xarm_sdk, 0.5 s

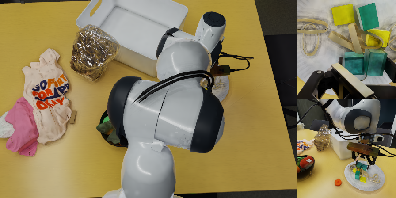R 505 -271 33, 0 0 -100, 4 100 0, 71. Camera -2 -5 1014, 40 -5 -92, -14 -99 0
arm.set_servo_cartesian([505.4, -271.4, 33.2, 180.0, 0.1, 177.9])
arm.set_gripper_position(687)

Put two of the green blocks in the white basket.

arm.set_servo_cartesian([505.1, -270.8, 33.5, 180.0, 0.0, 177.9])
arm.set_gripper_position(301)
